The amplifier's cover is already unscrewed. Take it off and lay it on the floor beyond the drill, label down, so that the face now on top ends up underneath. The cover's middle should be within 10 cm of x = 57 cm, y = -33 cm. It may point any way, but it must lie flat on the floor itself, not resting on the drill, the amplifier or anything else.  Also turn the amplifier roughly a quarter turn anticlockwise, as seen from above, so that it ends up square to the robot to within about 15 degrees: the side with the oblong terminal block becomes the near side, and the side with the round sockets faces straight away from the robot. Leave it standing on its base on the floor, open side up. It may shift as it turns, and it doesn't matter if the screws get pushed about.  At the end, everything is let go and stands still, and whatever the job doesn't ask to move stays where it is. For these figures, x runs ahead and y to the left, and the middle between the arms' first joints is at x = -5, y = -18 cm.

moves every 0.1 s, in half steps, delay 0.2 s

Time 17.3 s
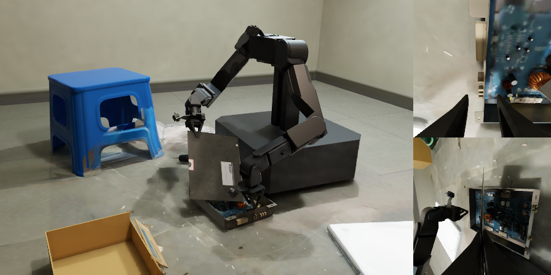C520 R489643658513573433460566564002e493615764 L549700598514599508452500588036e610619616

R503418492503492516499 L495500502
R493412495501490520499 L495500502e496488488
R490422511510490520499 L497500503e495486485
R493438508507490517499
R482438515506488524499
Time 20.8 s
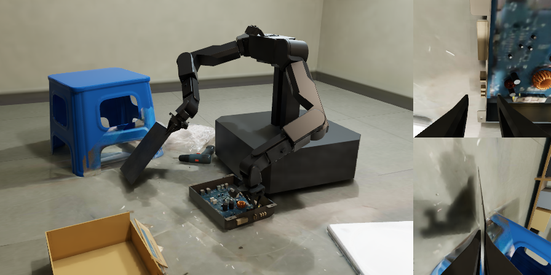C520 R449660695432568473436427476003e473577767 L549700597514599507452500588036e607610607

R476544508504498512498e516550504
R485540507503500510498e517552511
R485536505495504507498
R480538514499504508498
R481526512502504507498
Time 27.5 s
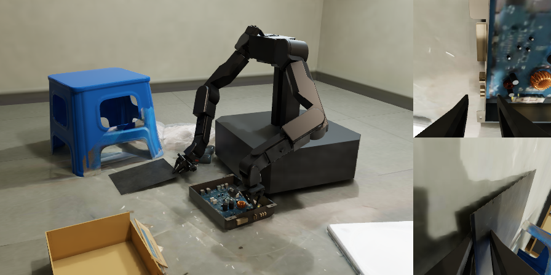C520 R457715704431568474439427468020e497618759 L548700597513599507452500588036e606609606

R507506505
R507506505
R507506505
R507506505
R505504504
R503504503
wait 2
R505500504500498500514 L498520506505500491500
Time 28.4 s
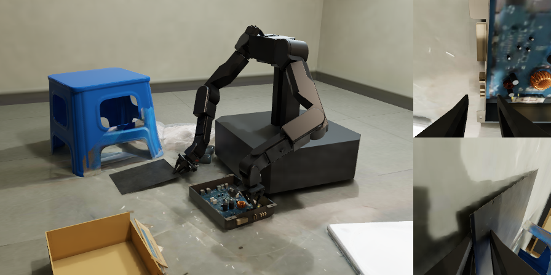C520 R458715704432569474439427468020e497619759 L548700597513599507452500588036e604609606

R508500507500498500514 L496540511511500481500
R516494510500500500508 L492550505508496484500
R521488512 L485556518507496492500
R525486513 L498550518504498495500
R528490516 L497540508
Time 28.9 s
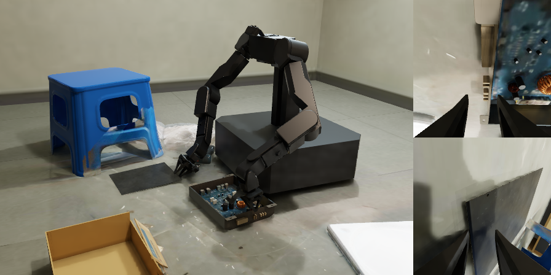C520 R462716706432569476438428469033e497619761 L548706597523597512452501588036e599611607

R529470513 L494524506
R528450512 L490518511
R517428493496494501500 L489512513504500501481
R494408475495494502500 L488508515504500501481
R491408465493494502500 L487506512502498501491
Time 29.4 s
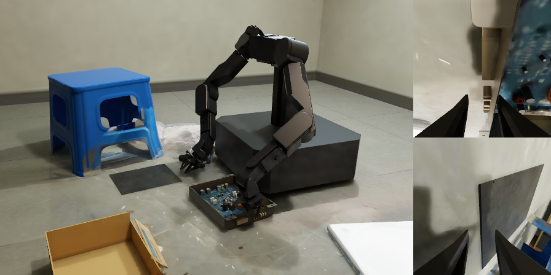C520 R470710711433571478437430468033e494617769 L550711596524596512452501588027e595614609

R494440476493496502500e480476520 L494506506
R497456486e488484521 L492506505500498500482
R494456494 L494506506500498500482e488496498
R498454489 L497504501500498500494e489494496
R490454486 L496506505
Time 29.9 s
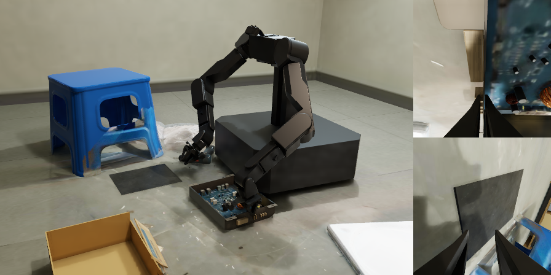C520 R470698706433570476437429468033e489611772 L548711598524596513452500588003e594614609

R479454486496498505500 L497506503
R482460491 L495506507
R485470495 L496506505
R485470495 L496506505
R483468494 L496506505
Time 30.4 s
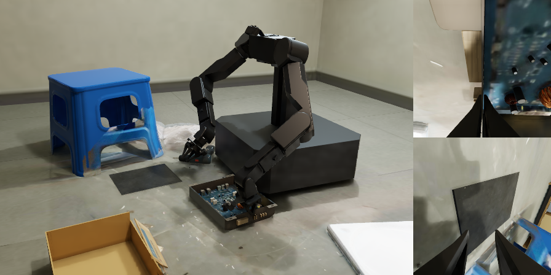C520 R471693704433570475438429467033e487609773 L548711598524596513452500588003e594613609

R482464491 L496506505
R481464493 L496506505
R481470495 L496506505
R482476498 L496506505
R481480500 L496506505
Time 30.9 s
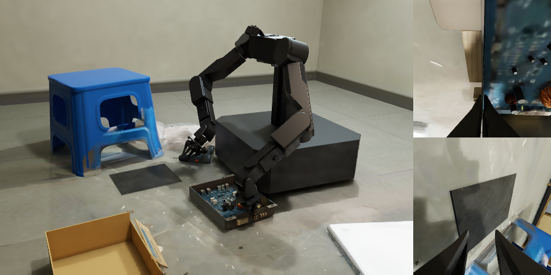C520 R471690703433570475438429467033e486607773 L548711598524596513452500588003e594613609

R481480500 L496506505
R481480500 L496506505
R481480500 L496506505
R481480500 L496506505
R485484499 L496506505
R496492499 L496506505
L496506505
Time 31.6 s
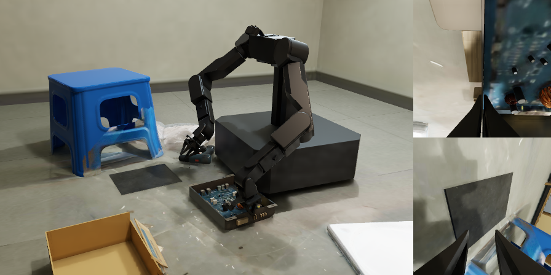C520 R469688703432569475439428468033e486606774 L548711598524596513452500588003e594613609

L496506505
L496506505
L495506507500496500498
L494504506500494500498
L492502510500486500498
L490506511500476500498
L486510516501468503497
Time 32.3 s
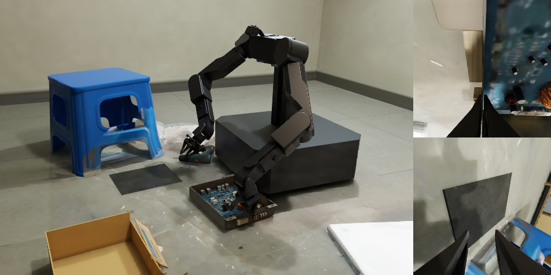C520 R469688703432569474439428468033e485606774 L548711598524596513449501586003e594614609

L482510519503462503496
L480514525503460503496
L480512527503458503495
L479514529503458503495
L483516530505460504494
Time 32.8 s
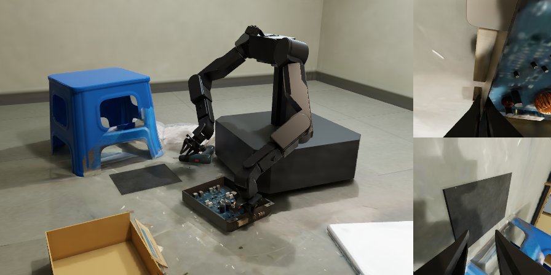C520 R469688703432569474439428468033e485606774 L546711598519597518425503566006e594616611

L485512531505462504495
L490510528504460501495
L490504528504460501495
L488508528506462502495
L486512527505462504495
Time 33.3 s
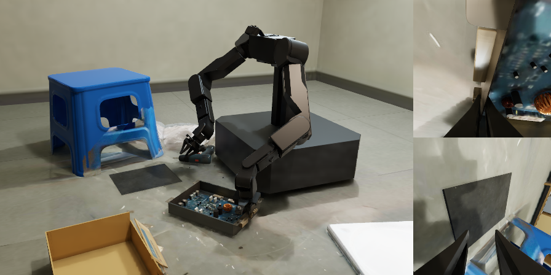C520 R469688703432569474439428468033e485606774 L544711600511597522407503536006e594620615

L487512525503460503495
L489510524504460501495
L494506523506460502495
L494500521506460502495
L496498518504460501495
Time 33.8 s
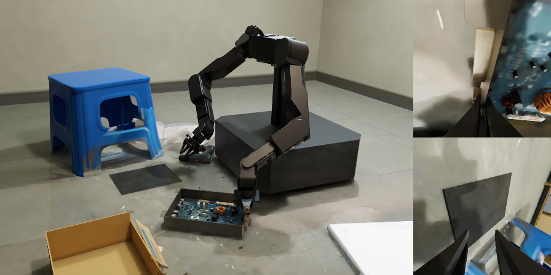C520 R469688703432569474439428468033e485606774 L541711602502597524400501503005e595624619

L493500514503462503495
L489504513503462503495
L490508511503464503495
L491510512503466503495
L495512515504476501495
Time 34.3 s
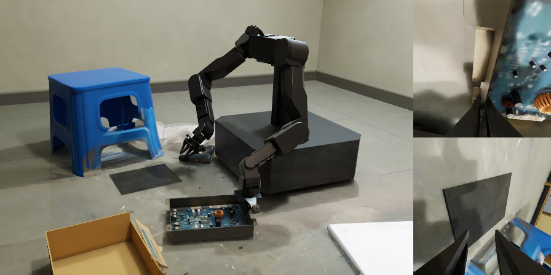C520 R469688703432569474439428468033e485606774 L541711603494597523404501471005e596629625

L496510516504484501495
L500510517506492500496
L500506517506496500496
L501510515
L501514515
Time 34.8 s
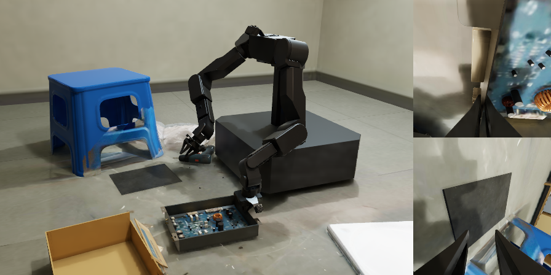C520 R469688703432569474439428468033e485606774 L540711603490597521408499461005e596631628

L500500500500500500496
L500500500
L497502503
L497506509
L498506510
L498506510
L498506510
L498506510
L498506510
L502506507
L502504505
L503504503
L503502503500502500526
L503502503500504500526
L501484503500506500519
L498466499500508500500
L498436487497512501500
L509414474496512501500
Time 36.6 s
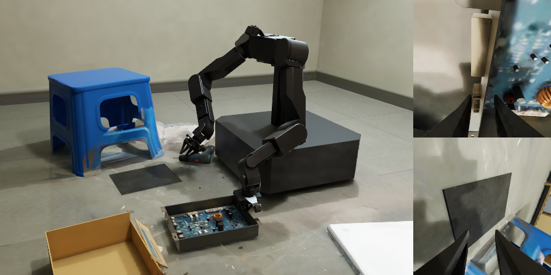C520 R469688703432569474439428468033e485606774 L538709605490596525407500463028e597630626

L508410465493514502500
L502416471493516502500
L500440481495514502500
L498460489497510503500
L499482497
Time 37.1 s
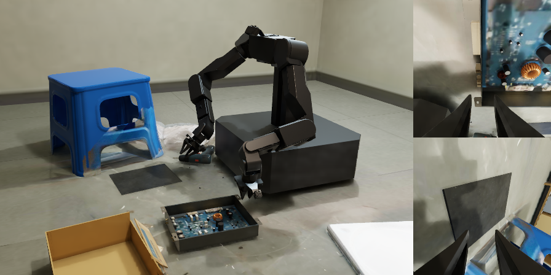C520 R469688703432569474439428468033e485606774 L540690599493597523404499472028e602623618

L500492500
L500496500
L500496500
L500496500
L500496500
L500496500
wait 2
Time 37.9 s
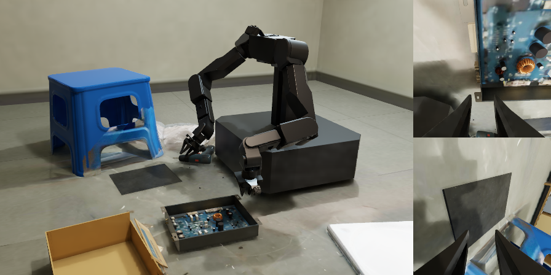C520 R469688703432569474439428468033e485606774 L540688599492597523404499474028e603621616

hold
hold
hold
hold
hold
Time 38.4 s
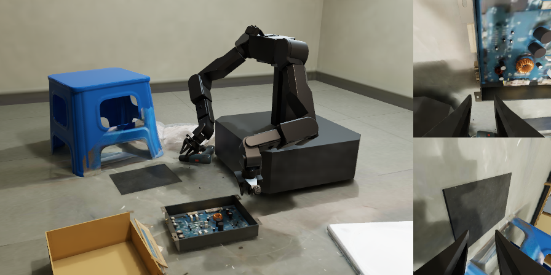C520 R469688703432569474439428468033e485606774 L540688599492597523403499474028e603621616

hold
hold
hold
hold
hold
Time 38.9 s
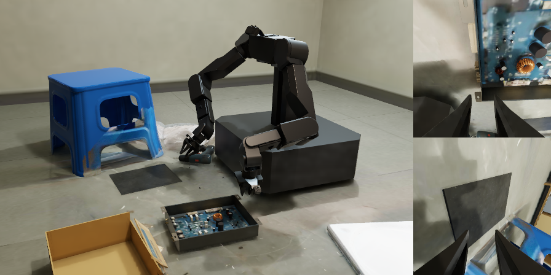C520 R469688703432569474439428468033e485606774 L540688599492597523403499474028e603621616

hold
hold
hold
hold
hold
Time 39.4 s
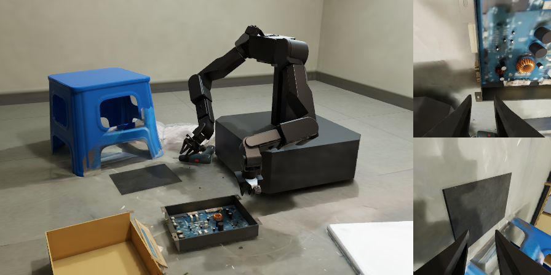C520 R469688703432569474439428468033e485606774 L540688599492597523403499474028e603621616

done
